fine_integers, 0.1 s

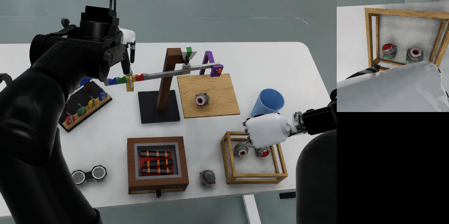R 388 -198 59, 0 -26 -96, -6 96 -26, 52, tips -45 114 187, -44 183 202, -49 123 148, -68 130 137, -88 137 128. L 507 175 229, -19 -44 -88, 98 -11 -16, 38, tips 36 108 189, 39 182 200, 43 125 148, 65 130 140, 85 134 133. Camera 21 201 850, 50 -15 -86, -7 -99 13
38830,-19800,5909,944,-31054,4158,5184,-4477,11421,18684,-4420,18319,20237,-4918,12336,14844,-6816,12978,13747,-8754,13676,12805,50739,17500,22920,20966,19522,-6680,3794,3596,10822,18926,3852,18165,20045,4332,12509,14777,6452,13002,14028,8546,13416,13294

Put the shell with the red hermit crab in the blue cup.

38309,-20992,2759,3498,-30251,6498,5911,-4477,11409,18687,-4410,18352,20233,-4918,12336,14844,-6816,12977,13747,-8754,13676,12805,50733,17491,22895,20959,19514,-6665,4200,3601,10888,18925,3861,18076,20049,4330,12509,14772,6452,13002,14028,8546,13416,13294
